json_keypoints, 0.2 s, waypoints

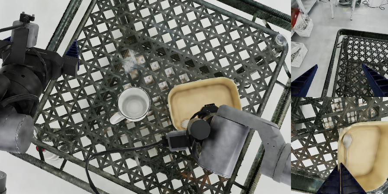R 299 -160 33, 15 4 -99, 95 27 16, 4. L 442 211 207, 81 -14 -57, -16 -99 2, 103. Camera 166 -16 1118, 18 2 -98, 9 -100 0
{"right": {"points": [280.5, -165.1, 151.1, 287.4, -163.3, 30.8, 309.8, -156.9, 34.5]}, "left": {"points": [344.9, 227.4, 275.2, 432.3, 149.8, 207.7, 451.8, 271.6, 205.8]}}

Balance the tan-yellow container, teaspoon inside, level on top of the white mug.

{"right": {"points": [280.4, -164.9, 170.0, 288.9, -162.7, 49.9, 307.9, -157.2, 53.0]}}
